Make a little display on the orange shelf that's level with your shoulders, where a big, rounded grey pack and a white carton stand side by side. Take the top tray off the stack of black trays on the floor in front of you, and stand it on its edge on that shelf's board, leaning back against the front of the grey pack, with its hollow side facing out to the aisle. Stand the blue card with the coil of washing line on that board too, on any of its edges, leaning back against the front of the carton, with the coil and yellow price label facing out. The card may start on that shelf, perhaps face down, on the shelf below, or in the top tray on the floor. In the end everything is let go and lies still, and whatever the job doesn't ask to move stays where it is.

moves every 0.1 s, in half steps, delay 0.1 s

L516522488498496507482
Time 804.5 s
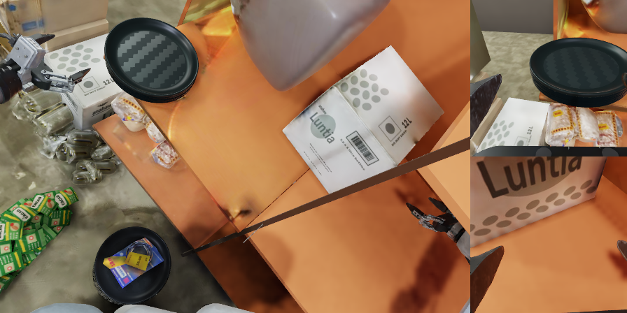C557 R726677330480559578596497527102e680652210 L479672383558523578580500440101e418685240

L533544473498492515482
L549554463497494519487e512448450
L536540472497498513500e514450464
L535544475497496513483
L536552472496494516483
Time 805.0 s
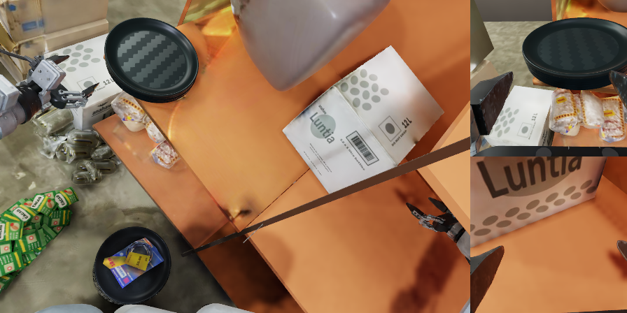C557 R726677330480559578596497527102e680652210 L485681378550531581583508445082e420677232

L551560463494496516488
L535540475497496511500e518454479
L535542477494500510489e521448485
L535554475491500513489
L544562471491502513492
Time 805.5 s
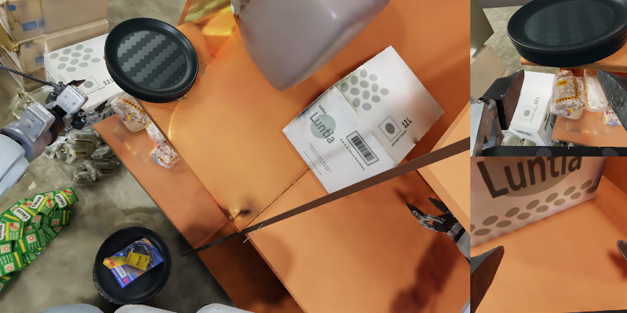C557 R726677330480559578596497527102e680652210 L493692372543539581584515448062e423669228

L532540478494502510500
L532542480492504508500e517462504
L536552481487506507500e521452509
L541566475486508510500
L529544483491506506500
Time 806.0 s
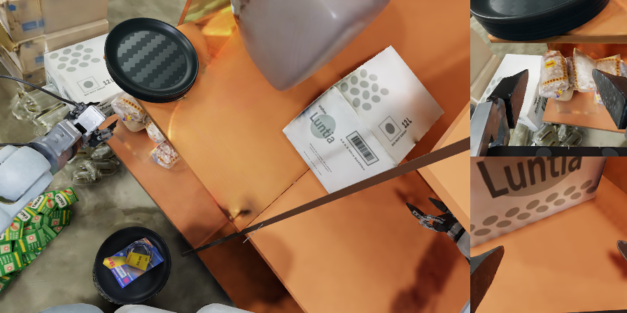C557 R726677330480559578596497527102e680652210 L502705366542549576581518444058e426662230

L529542485489506505500
L535552483485508506500e517464527
L542562477483510506500e524454531
L527546485489508505500
L529544485489508505500
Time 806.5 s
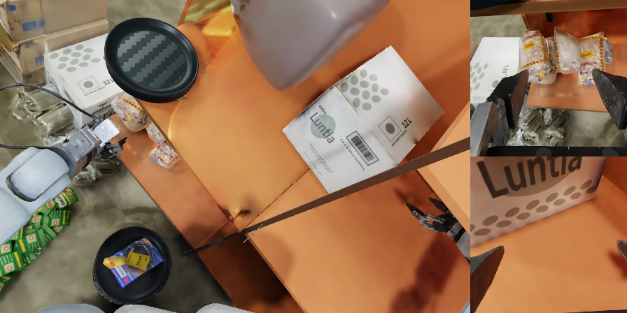C557 R726677330480559578596497527102e680652210 L510717362543560568577515438058e429655236

L535552481487508505500e519472535
L540562478485510506500e525464543
L527546483489508505500
L529544483489506505500
L534550479487506505500
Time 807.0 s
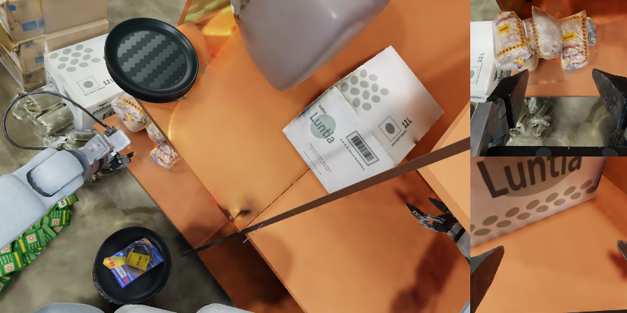C557 R726677330480559578596497527102e680652210 L517729358545568558572511431058e433650244

L538562472485508506500e530470546
L526542481491506504500e530468532
L526544479491506504500
L533552473489506505500
L539562468487506505500
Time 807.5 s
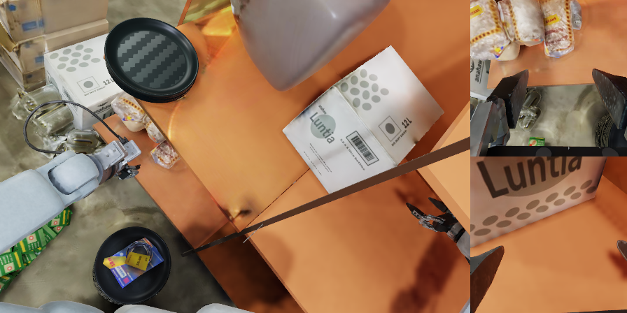C557 R726677330480559578596497527102e680652210 L524741353544575549568507427058e438646253

L527540477493506504500
L527540475493504504500e525484533
L532548471491504504500e531482544
L536560462489506507500
L524540473493504504500
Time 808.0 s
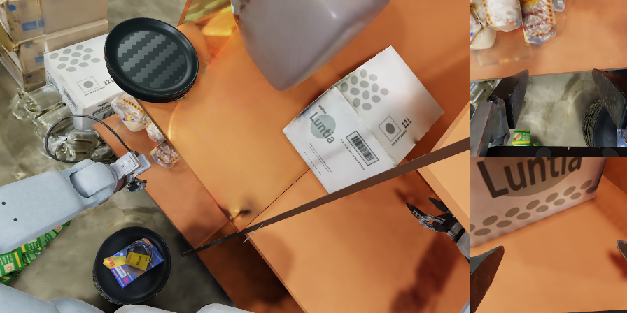C557 R726677330480559578596497527102e680652210 L532753346543580541565504424058e443643264

L526540471495502503500
L531548468495502503500
L537558456491504504500
L525540469493502504500
L525538469495502503500
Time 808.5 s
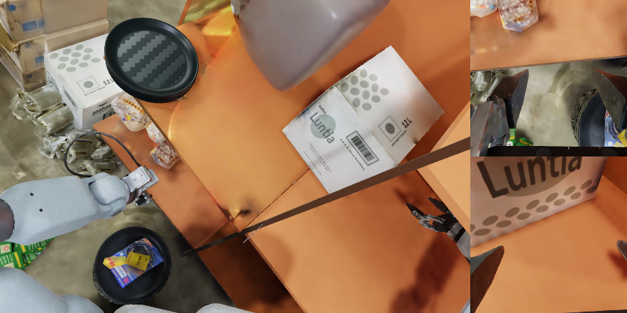C557 R726677330480559578596497527102e680652210 L539765339540584536564502423058e450643275

L528546464495502503500
L534556453493502506500
L524538465495500503500
L526538463495502503500
L528546462495500503500
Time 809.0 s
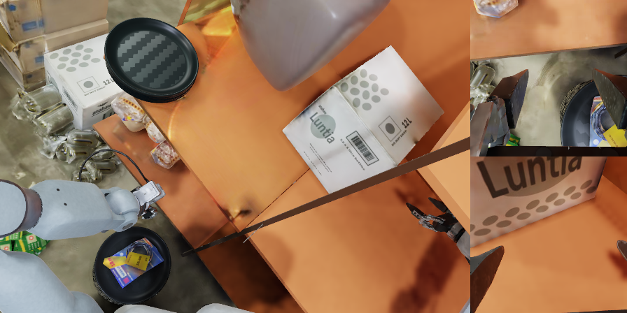C557 R726677330480559578596497527102e680652210 L545775331537587533564501423058e458644286

L533556451493502504500
L522538466
L524538465495502503500
L528546464495500505500
L534554453495500505500
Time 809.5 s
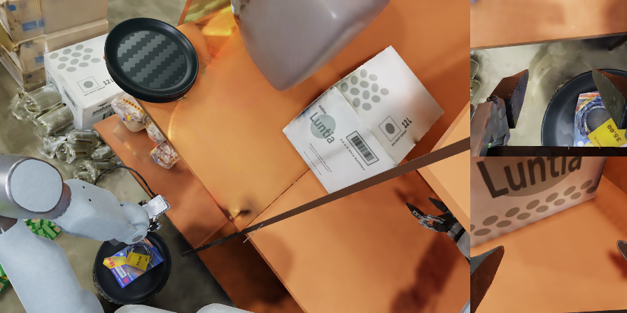C557 R726677330480559578596497527102e680652210 L552787322534590529564501423058e470649299

L524538465
L524538463495502503500
L528546462495500503500
L533552459495500503500
L523538470
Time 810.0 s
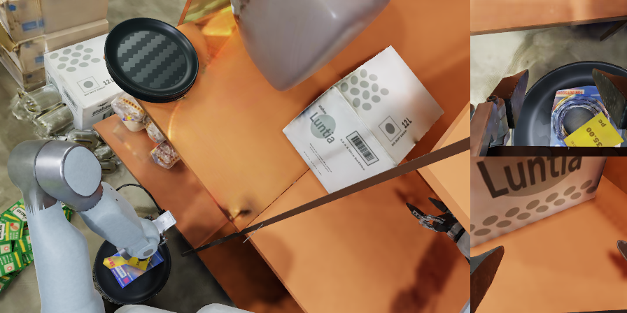C557 R726677330480559578596497527102e680652210 L558797314531591527564501423058e482655309

L521530476497500503500
L518528479
L519526479496500501500
L514522482
L512516491499500502500
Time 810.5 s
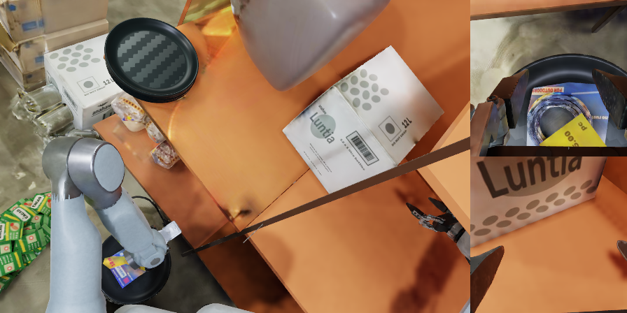C557 R726677330480559578596497527102e680652210 L562805307529593524564500423058e492663316

L510514491
L511512493e499526511
L508512492e492528510
L508510492
L508510492498500500500
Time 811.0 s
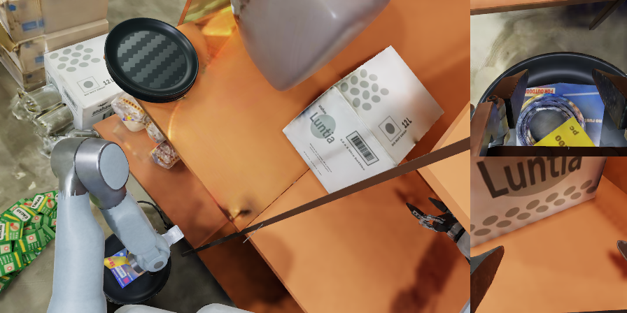C557 R726677330480559578596497527102e680652210 L564808305527593523564500423058e494668319

L507506496
L504504499
Le490510502
Le490508502
hold
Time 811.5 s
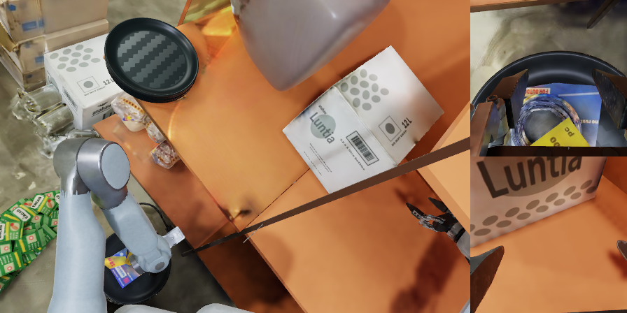C557 R726677330480559578596497527102e680652210 L565809304527594522564500423058e495671320

hold
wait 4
L500526500
L500554500
L495572497
L493574498e511572518
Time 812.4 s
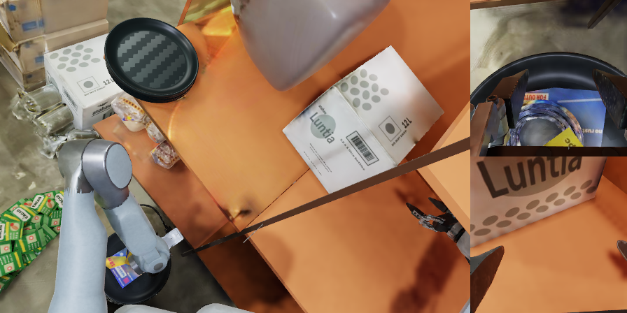C557 R726677330480559578596497527102e680652210 L566816304528593523564499423058e496676321

L480546486e488554511
L467520475
L460506464497500503500
L455506458494502508500
L452504456490502511500
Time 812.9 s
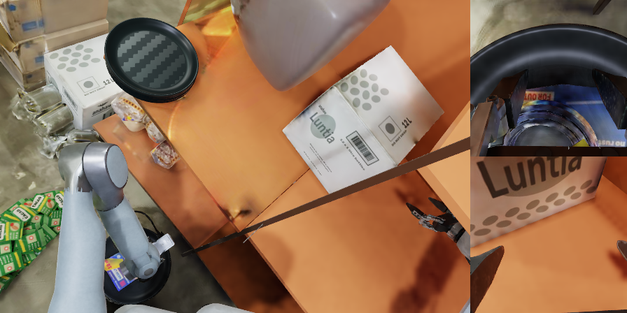C557 R726677330480559578596497527102e680652210 L560824300527594522564500423058e495685324

L451500459489500513500e479496497
L451500461489500513500e479496497
L457498461488500511500
L456498462489500513500
L453500460491500513500
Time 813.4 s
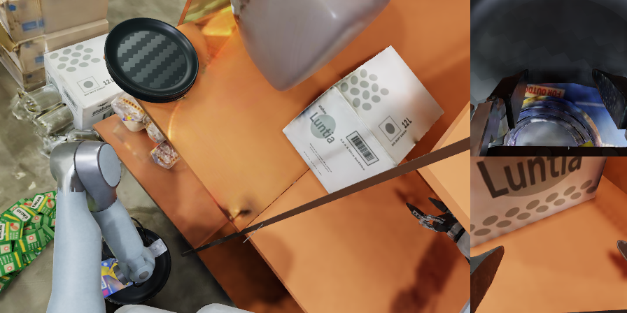C557 R726677330480559578596497527102e680652210 L548824290516598513564500423058e491683323

L476462479496500507500
L497424497
L510418506498496492500
L502436500495492489500
L480468486492482483500
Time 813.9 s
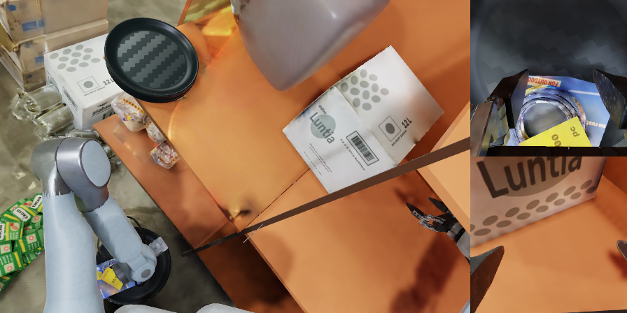C557 R726677330480559578596497527102e680652210 L545812287514599509566497425058e483673318

L470490480490476478500
L456502472486474477500
L458502471484474477500
L456502474484472477500
L459502477486472477500
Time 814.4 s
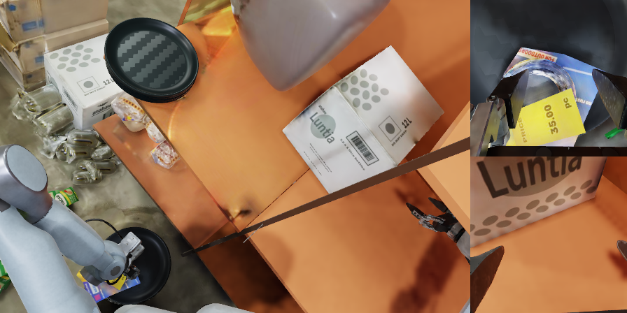C557 R726677330480559578596497527102e680652210 L538809283534594504576475441058e456673305

L459502475486470477500e411504415
L459502477486470477500
L456504480486472479500
L457506484486472479500
L457506484486472479500
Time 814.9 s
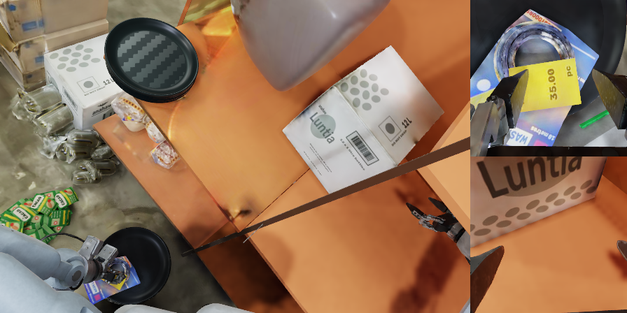C557 R726677330480559578596497527102e680652210 L530809277554584503579451464058e436673286

L454508482488472478500
L454508480488472478500
L452508479486472479500
L454508482486472479500
L454510482486474479500
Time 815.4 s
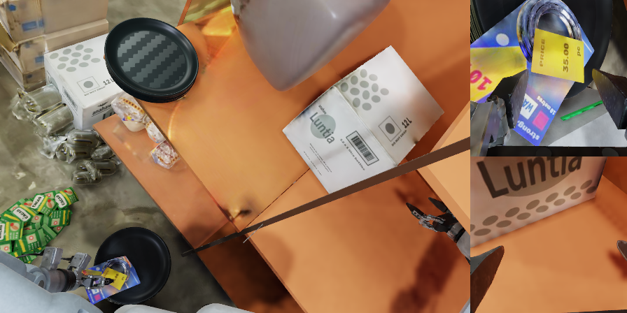C557 R726677330480559578596497527102e680652210 L521809272570571509571431490058e432674279

L456508480486474479500
L454508479486472479500
L454508479486472479500
L454510479486474479500
L458510479487476481500
